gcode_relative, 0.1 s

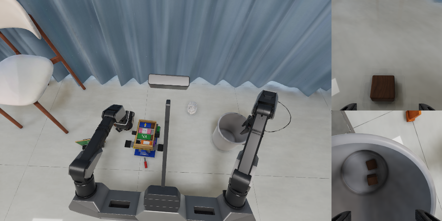R 336 -491 286, -9 26 -96, -90 39 19, 65. L 418 351 61, 36 53 -77, 84 -54 2, 64. Camera -122 -13 1284, 49 1 -87, 6 -100 2

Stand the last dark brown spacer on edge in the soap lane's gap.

T1 G91 G1 X0.0 Y0.0 Z0.0 A0.0 B0.0 C0.0 S65.5
T2 G91 G1 X0.0 Y0.0 Z0.0 A0.0 B0.0 C0.0 S64.8
